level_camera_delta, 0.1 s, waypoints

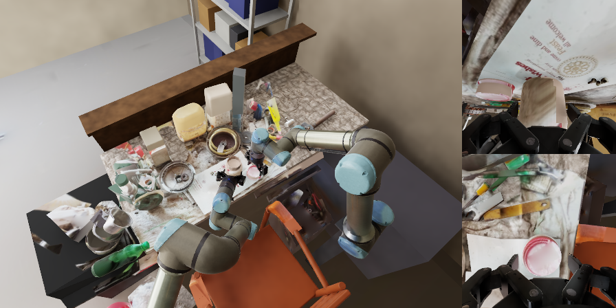R 131 1217 690, 0 100 0, 64 0 -77, 88. L 11 1208 672, 17 54 83, -98 0 20, 88. Camera 1267, 0 84 55, 100 0 0

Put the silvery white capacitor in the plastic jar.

R545477574500500500500 L489482461493516510500
